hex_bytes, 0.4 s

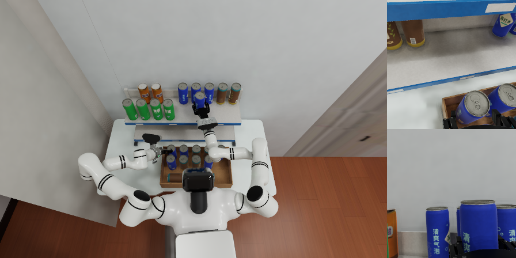R 36 915 716, -22 0 98, 98 2 22, 56. L -173 1130 526, 22 83 51, 97 -12 -22, 61. Camera 1319, 0 86 51, 100 0 0

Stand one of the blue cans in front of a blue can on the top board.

7E279086E6ED7E97D1C457CB86484F87B837910000
